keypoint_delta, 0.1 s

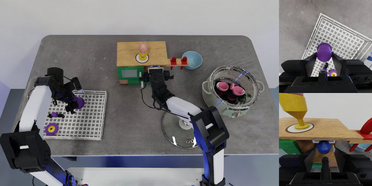R 84 790 547, -4 34 94, 100 0 4, 53. L -305 807 371, 14 97 18, 43 11 -90, 50. Camera 915, 1 89 46, 100 -1 0

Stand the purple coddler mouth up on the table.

R502495464491499497500501500 L525503516528469594573468516
